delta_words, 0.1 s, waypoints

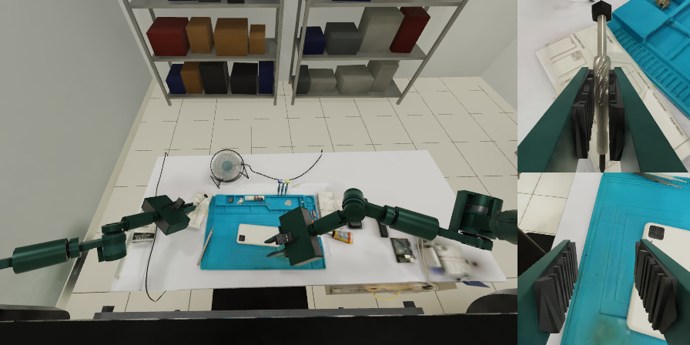R 35 720 181, -70 70 -13, -18 0 98, 36. L -277 791 361, 46 71 53, 75 0 -66, 10. Base. Camera 847, 0 83 56, 100 1 0

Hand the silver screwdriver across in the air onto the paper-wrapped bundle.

R up 1 tipaway 0 close 1 L right 1 tipaway 0 close 5 B500500500
